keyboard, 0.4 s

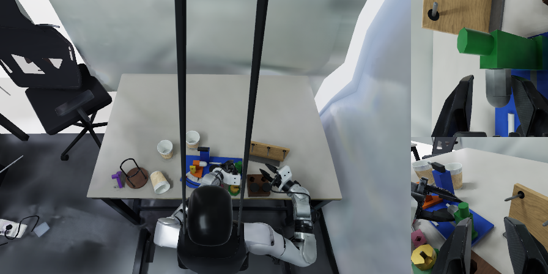R 226 907 390, -64 18 75, 76 1 65, 27. L 103 989 440, 57 49 66, -4 82 -57, 35. Camera 1061, -1 86 51, 100 2 0

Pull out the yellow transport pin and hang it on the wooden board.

R> a3 r1 q1 L> a11 r8 s11
